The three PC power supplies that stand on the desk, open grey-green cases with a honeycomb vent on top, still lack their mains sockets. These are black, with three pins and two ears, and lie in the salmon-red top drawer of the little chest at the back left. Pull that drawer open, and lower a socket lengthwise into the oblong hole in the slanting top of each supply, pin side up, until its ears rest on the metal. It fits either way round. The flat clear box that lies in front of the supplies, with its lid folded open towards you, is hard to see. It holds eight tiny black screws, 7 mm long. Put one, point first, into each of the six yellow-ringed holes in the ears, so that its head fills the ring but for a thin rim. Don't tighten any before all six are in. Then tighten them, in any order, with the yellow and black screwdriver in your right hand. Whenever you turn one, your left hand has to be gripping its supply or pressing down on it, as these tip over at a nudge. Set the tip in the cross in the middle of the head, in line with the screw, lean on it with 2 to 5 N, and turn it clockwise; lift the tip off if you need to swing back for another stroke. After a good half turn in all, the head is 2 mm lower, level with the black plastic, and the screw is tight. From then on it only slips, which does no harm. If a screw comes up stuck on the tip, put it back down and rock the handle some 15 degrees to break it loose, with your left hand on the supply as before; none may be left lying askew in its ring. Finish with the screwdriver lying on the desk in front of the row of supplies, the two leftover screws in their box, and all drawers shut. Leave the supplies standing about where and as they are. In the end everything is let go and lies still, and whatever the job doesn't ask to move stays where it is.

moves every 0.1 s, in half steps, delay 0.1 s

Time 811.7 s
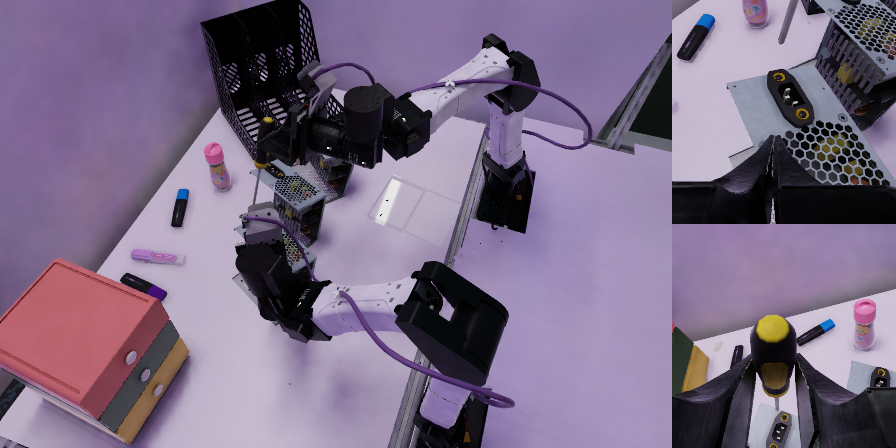C553 R469652408409502542541527587026 L464695387472519594596501528000

R499504498 L501504498
R499504498 L501504498
L501504498
L501504498
L501504498
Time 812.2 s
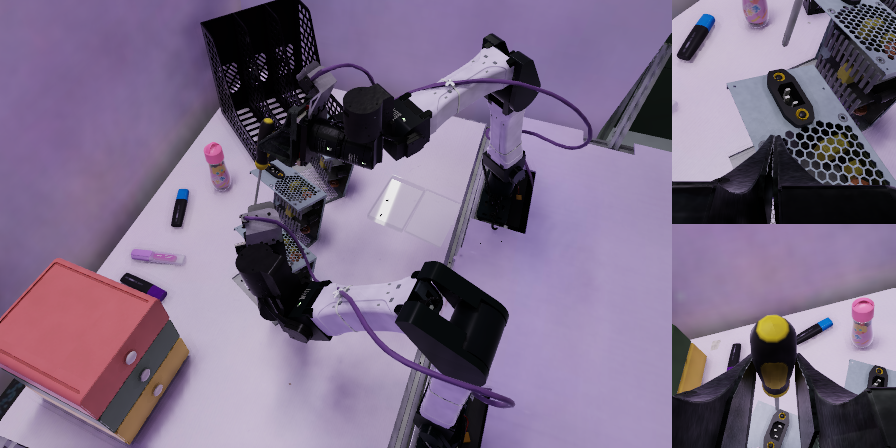C553 R470652408409503542541526587026 L464695387472519594596501528000

L501504498
L501504498
R482488465510468499490 L501504498
R467478432520434497490 L501504498
R482468418527400509490 L501504498
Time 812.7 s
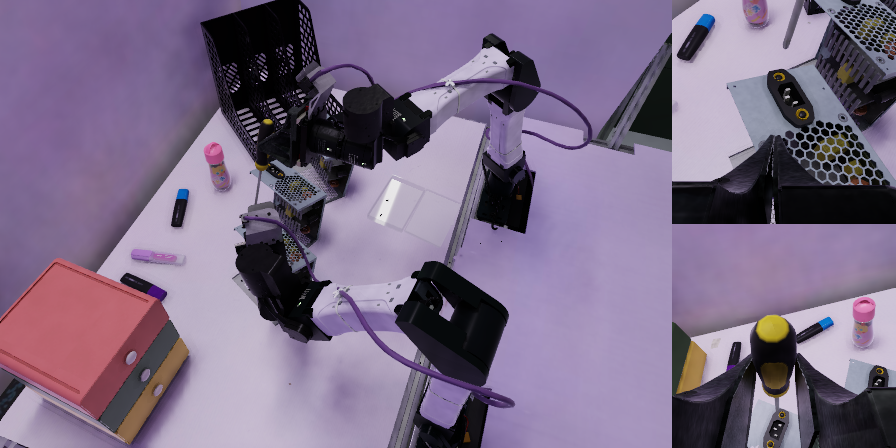C553 R468653405406504534534523591026 L464695387472519594596501528000

R505460420529378523490 L501504498
R535470437527368530490 L501504498
R550474441523364533490 L501504498
R556482437523362533490 L501504498
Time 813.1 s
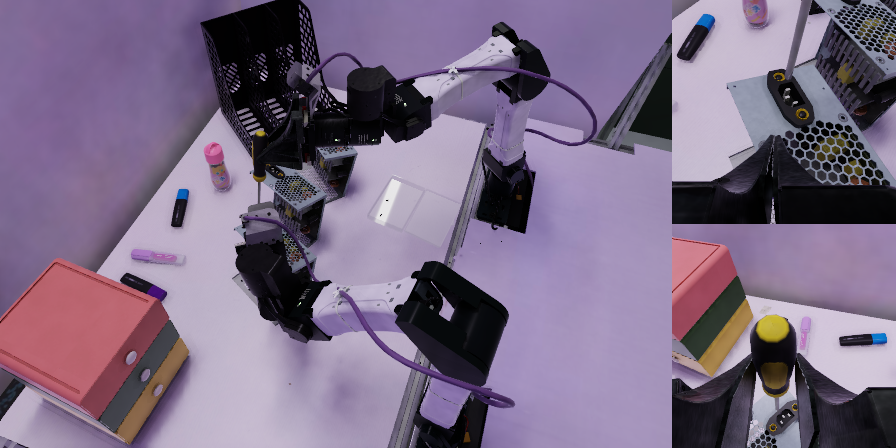C553 R469652401402500482482513597026 L464695387472519594596501528000

R561500436525360531490 L501504498
R564518439526360528490 L501502498
R569528448525360524490 L501504498
R549534460523370523490 L501502498
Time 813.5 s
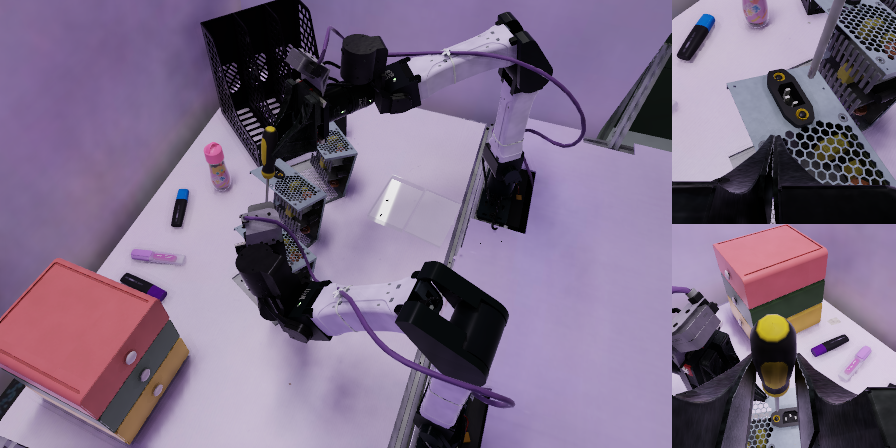C553 R474650399423495436436504577026 L464695387472519594596501528000

R527530470521380523490 L501502498
R507522481514424521490 L501502498
R495520491507464517490 L501502498
R500526494503486510490 L501504498
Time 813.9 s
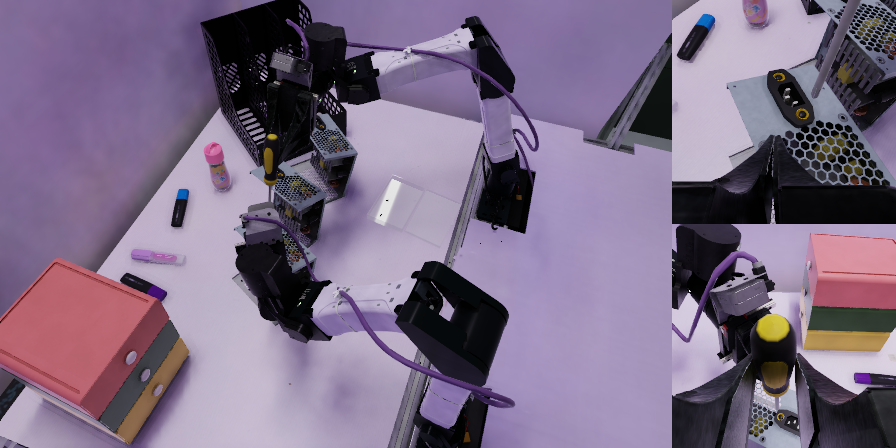C553 R474653398462496408408494538026 L464695387472519594596501528000

R498526492502494506490 L501504498
R495532495 L501502498
R493538496 L501502498
R493538496 L501502498
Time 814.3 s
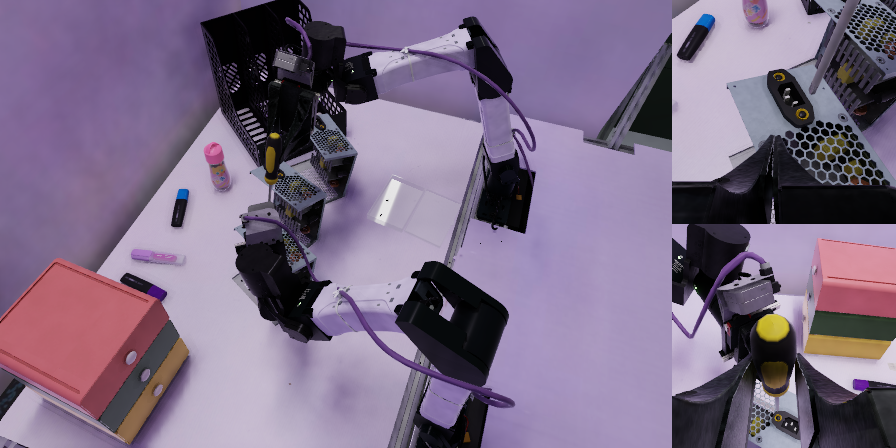C553 R475652397465495407407491536026 L464695387472519594596501528000

R493538496 L501502498
R493540496 L501502498
R491540496
R493538496
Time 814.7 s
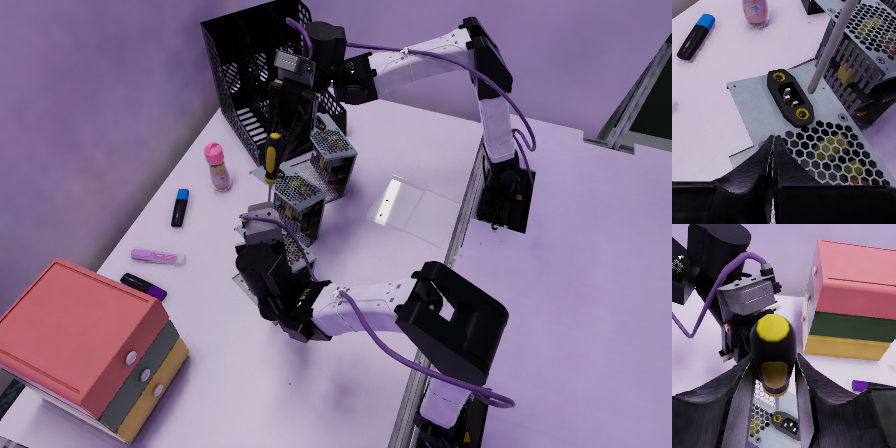C553 R475653397465494407407490536026 L464695387472519594596501528000

R493532496
R495520497 L501502498
R499506496
R501496498 L501502498
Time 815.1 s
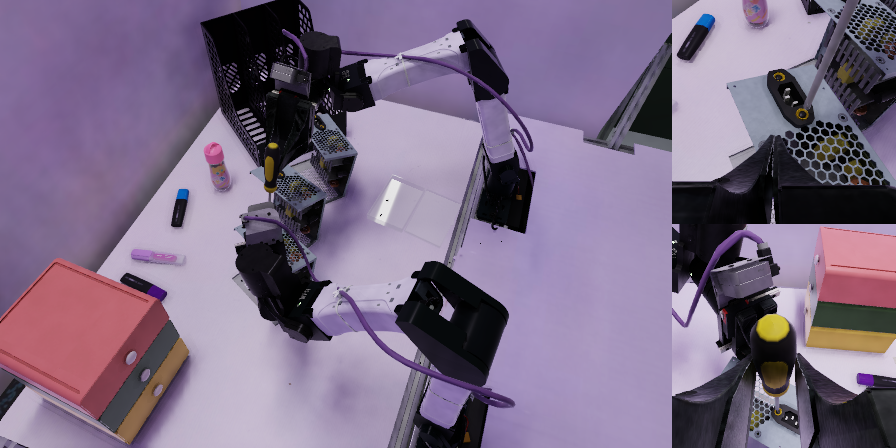C553 R474658397465496406407492535026 L464695387472519594596501528000

R503494497 L501502498
R503494497 L501502498
R503496497
R501496498
R502496499
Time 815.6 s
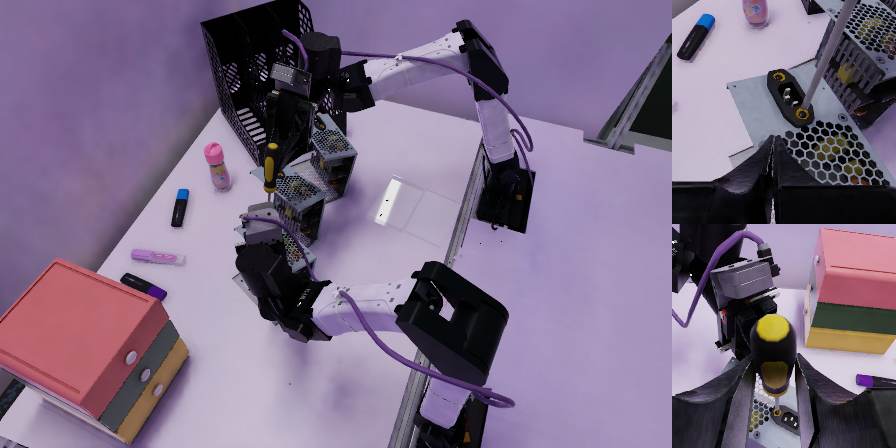C553 R474658397465496406407491535026 L464695387472519594596501528000

R502496499
R501496502
R501496502
R501496502
R501496502
R501496502
R501496502
R501496502
R501496502 L501502498
R500496500
R500496500
R501496504
R500496506
R500496506
R500496506
R499496504
R499496504
R499496504
R499496502
R501496502
R501496502
R501496502
R501496502
R501496502
R501496502
R500496500
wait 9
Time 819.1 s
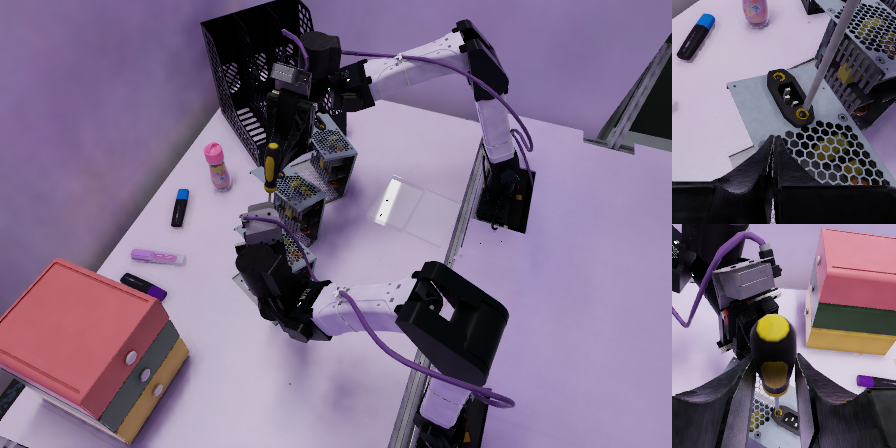C553 R474657397466496406407491535026 L464695387472519594596501528000

hold
R496512499499502498490
R489528499500502494490
R485554498500506485490
R482580494501510475490
R480584495499520473490
R480586493497530472490
R482582494497544472490 L501500498
R484582496497554472490
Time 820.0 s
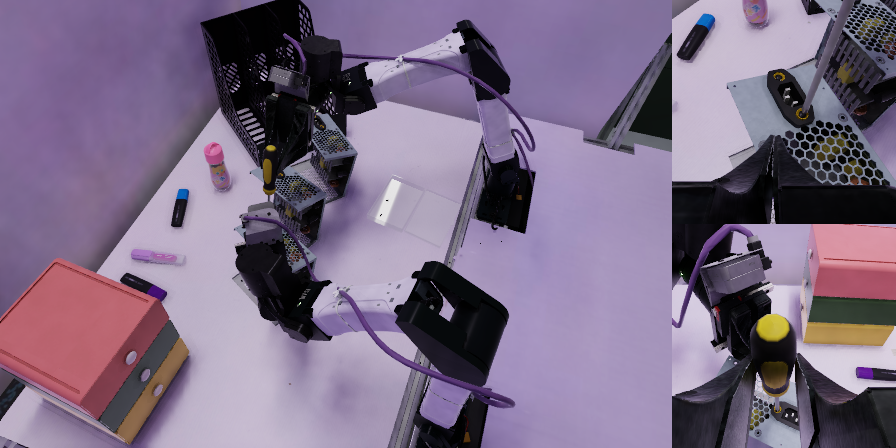C553 R473659398459496409409495541026 L464695387472519594596501528000

R484586496498560469490
R485590498497560468490
R488598501499562465490
R491608505500562463490
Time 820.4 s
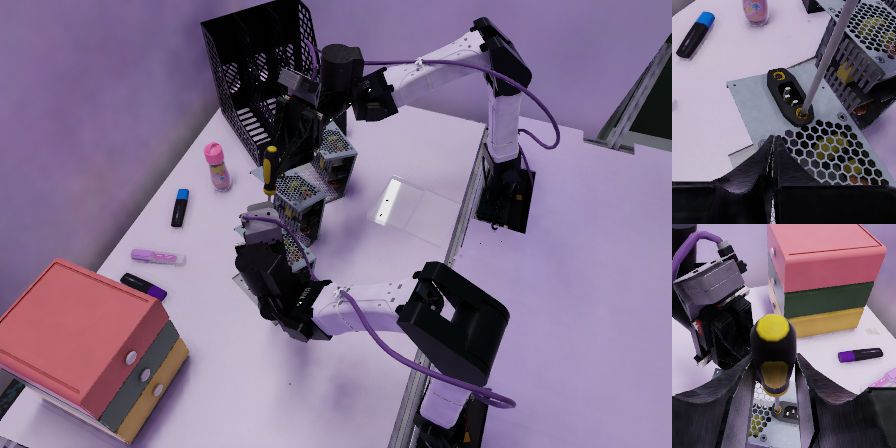C553 R473659397437495422422499563026 L464695387472520594596501529000

R494614508502562460490
R496622509503562458490
R497624511505562457490
R499626513506562459490
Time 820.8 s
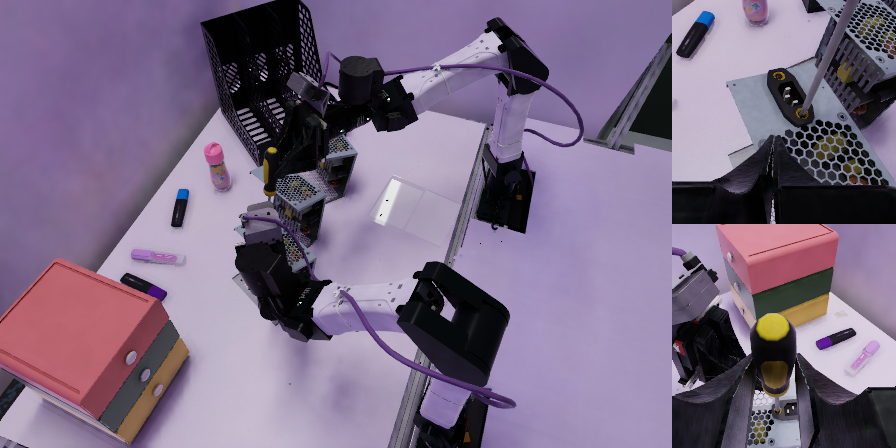C553 R473660397419495442442504581026 L464695387472520594596501529000

R499624513506562461490
R499620513507562463490
R501620512507562463490
R502620514507560465490
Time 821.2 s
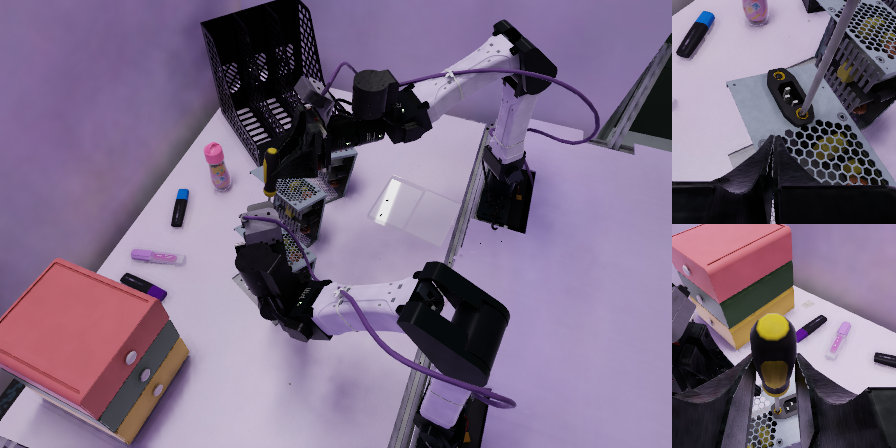C553 R472660397406497466466508594026 L464695387472520594596501529000

R501618512507560465490
R501614512509560464490
R500610508510560466490
R500606508510560468490
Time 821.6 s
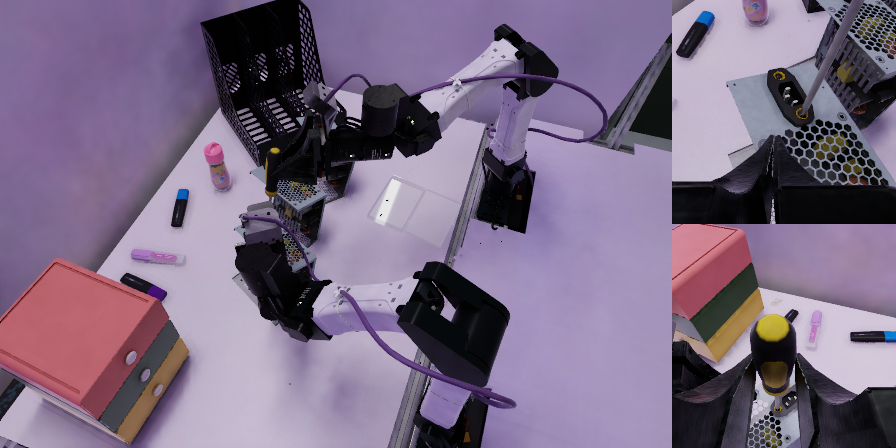C553 R473660398400499492492513599026 L465695387472520594596501529000

R502604508511558470490
R504600507511558470490
R503594505509556473490
R503590503509556473490
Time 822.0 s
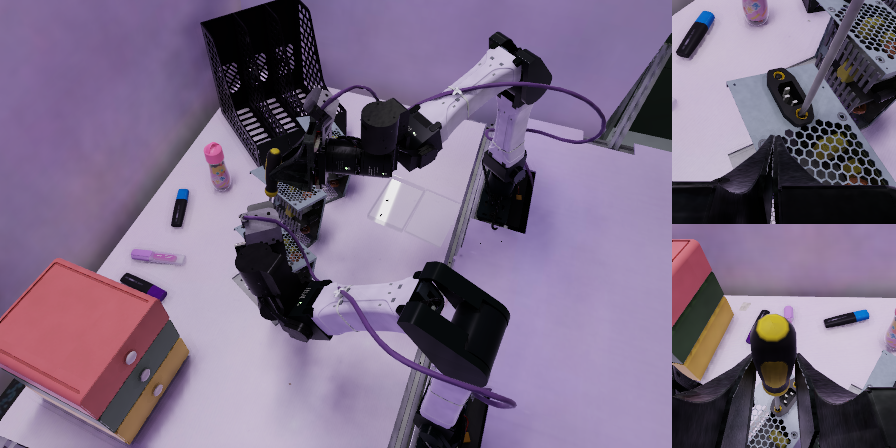C553 R473660398402503520521517596026 L465695387472520594596501529000

R501586498510546477490
R500582494509538479490
R501558498505526486490
R501534498500516494490
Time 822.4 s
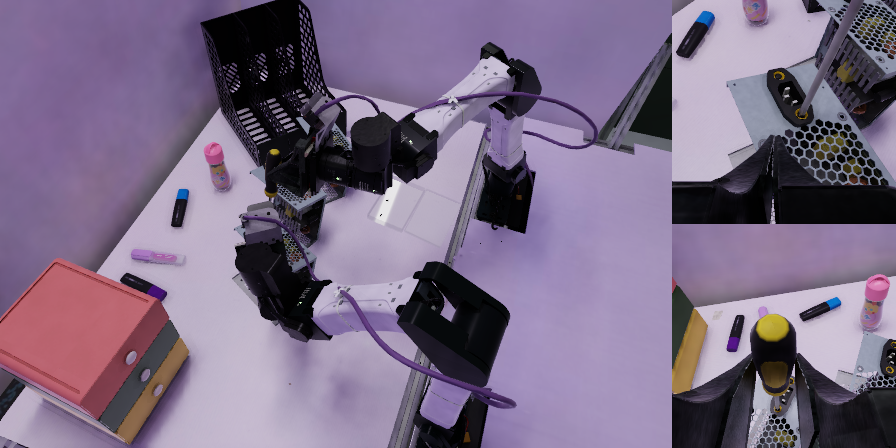C553 R473660398408506539539518590026 L465695387472520594596501529000

R507506504496510501490
R513482509492508508490
R518464512490506511490
R525448516487506514490
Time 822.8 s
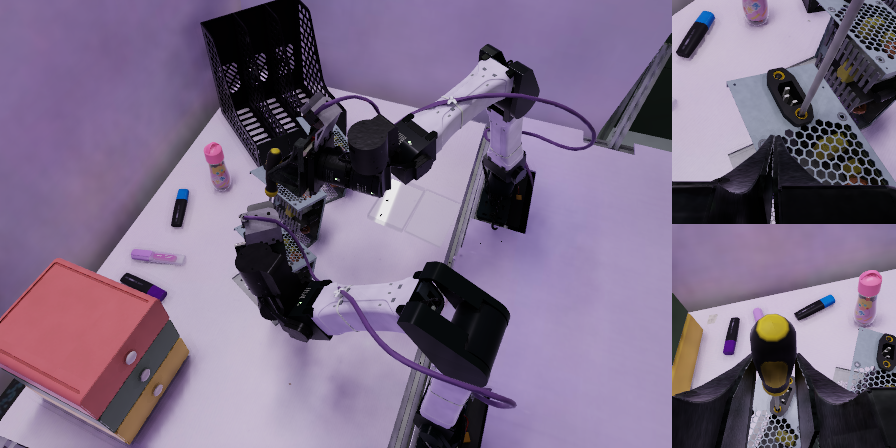C553 R473660398409507541541520589026 L465695387472520594596501529000

R525452514489506513490
R520466511490506511490
R512490505494504508490
R505510497
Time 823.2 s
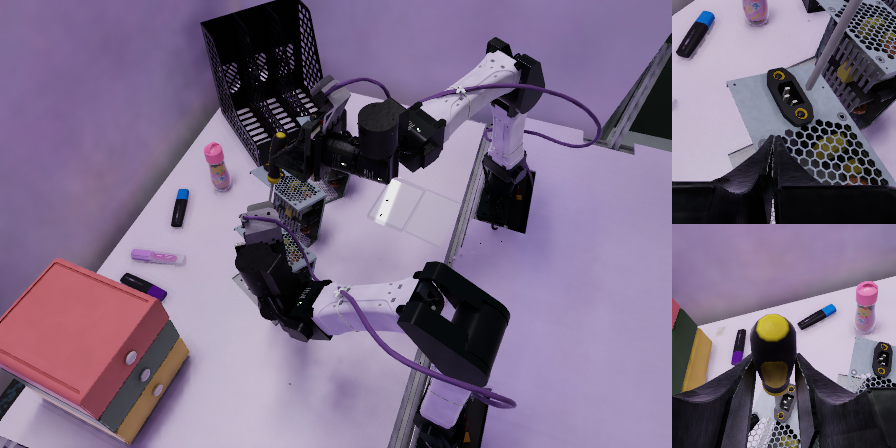C553 R476652401409504542541526587026 L465695387472520594596501529000

R500500500500500500490
R500500500
hold
hold
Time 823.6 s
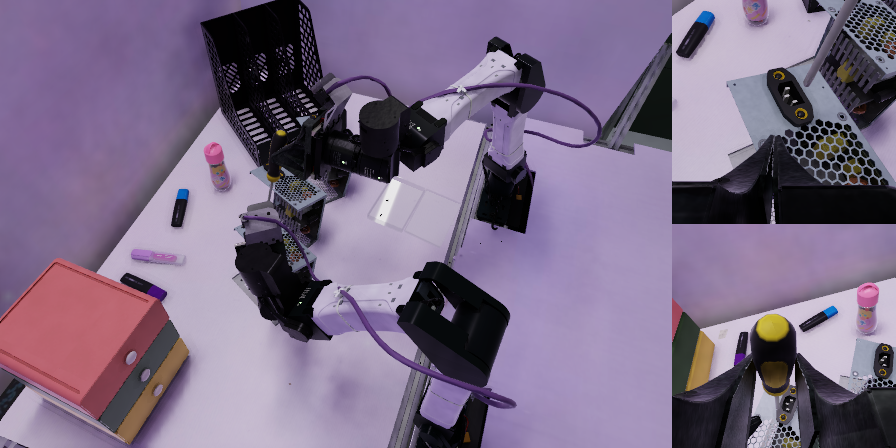C553 R476652401409503542541526587026 L465695387472520594596501529000

hold
hold
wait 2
R483492467510466499490
R466480437522434496490
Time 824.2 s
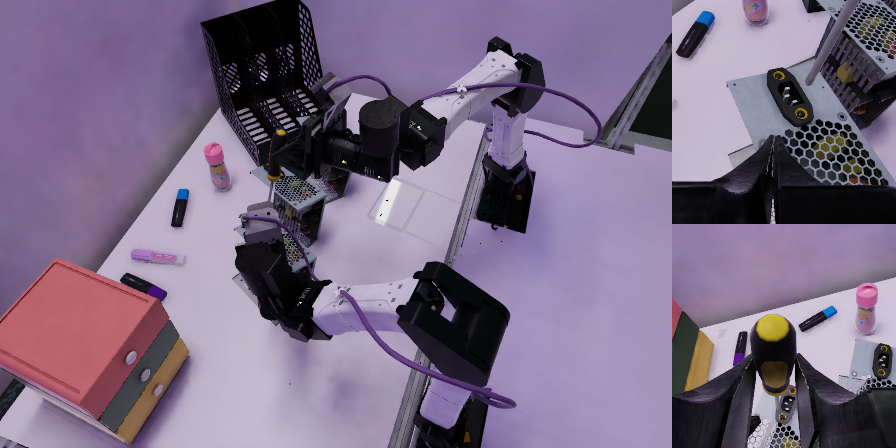C553 R476652400409504541541526588026 L465695387472520594596501529000

R474472428527398509490
R495464435530378525490
R521476455527368530490
R536478457524364535490
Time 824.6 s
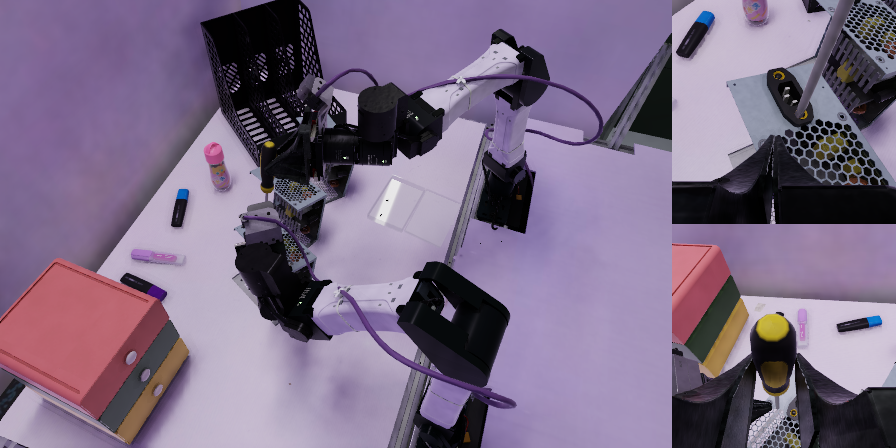C553 R472653395400503502503516599026 L465695387472520594596501529000

R543486453521360534490
R549504452525358531490
R553524457526356526490
R558532468525356524490
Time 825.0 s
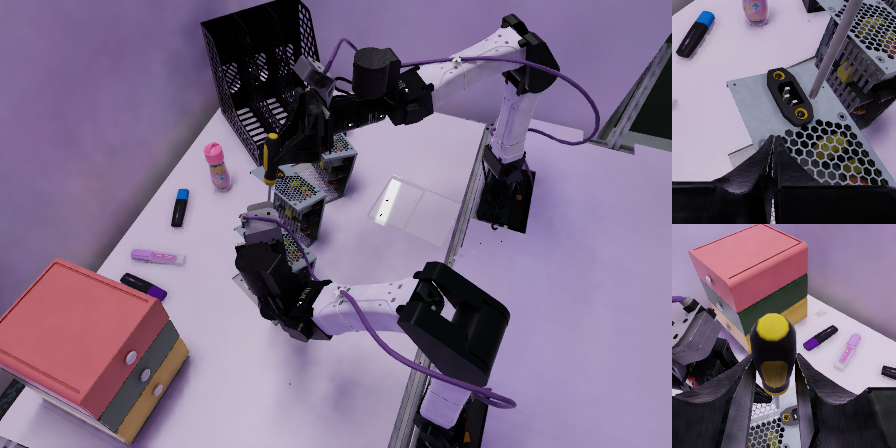C553 R475650396417495444444506582026 L465695387472520594596501529000

R538536479525364524490
R516534490523374525490
R500526494514416523490
R495526495507458517490
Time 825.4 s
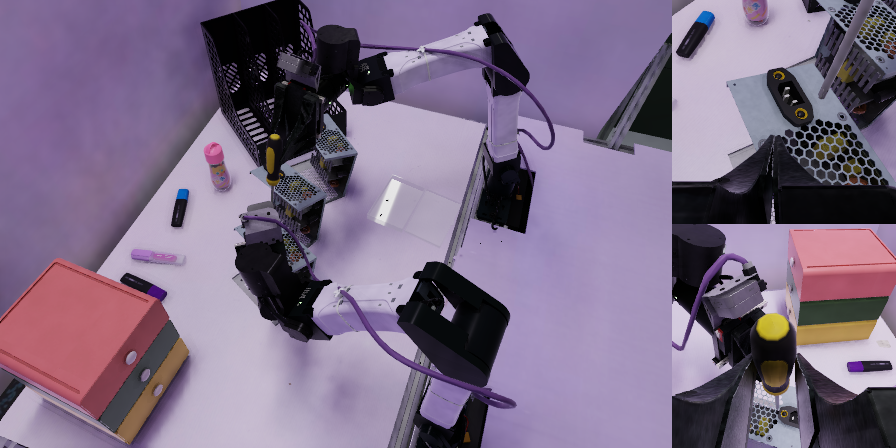C553 R474653398453496412412496547026 L465695387472520594596501529000

R504530491503482510490
R503528487502492508490
R497534490503494503490
R495540491
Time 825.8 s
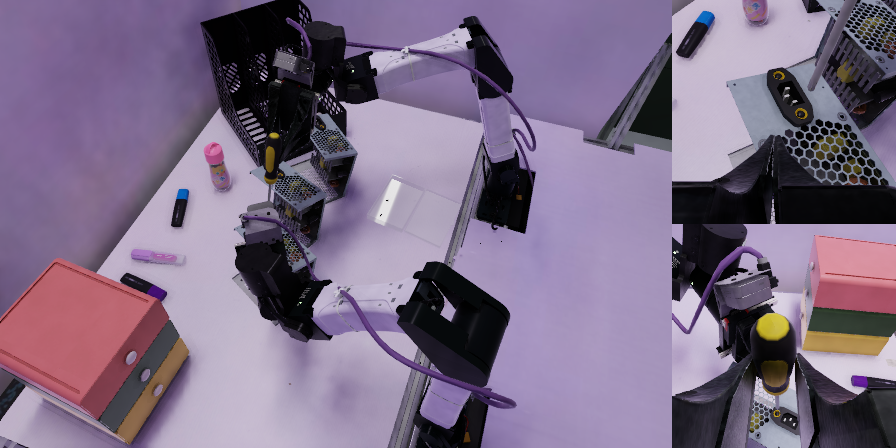C553 R475653398463495407408491537026 L465695387472520594596501529000

R495542491
R495542491
R494542491
R494542491
R494542491
R494540491
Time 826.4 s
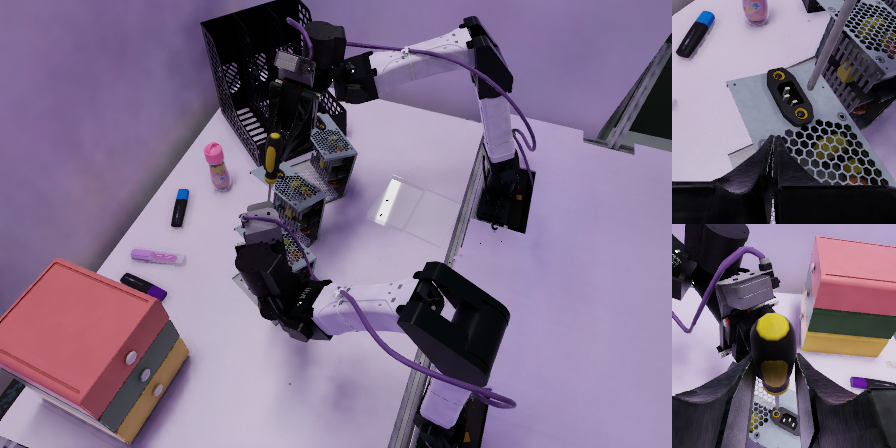C553 R475653398464495407407490536026 L465695387472520594596501529000

R494540491
R494536493
R497522497
hold
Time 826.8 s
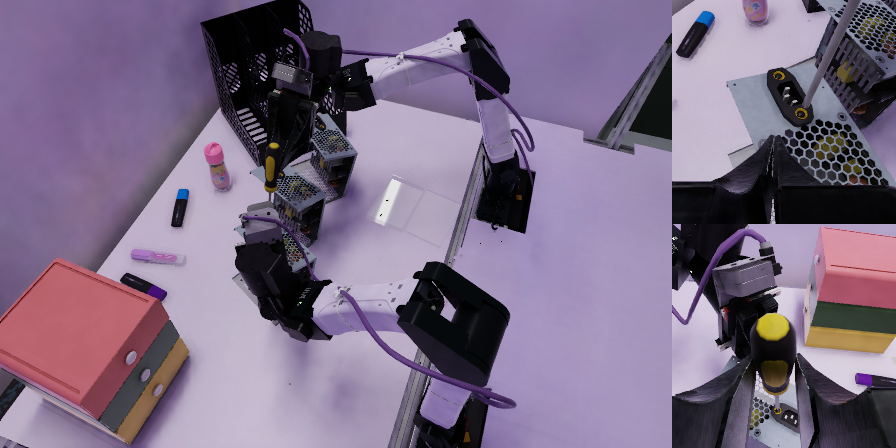C553 R474658397465497406407491535026 L465695387472520594596501529000

R502490501
R502490501
R502490501
R502492501
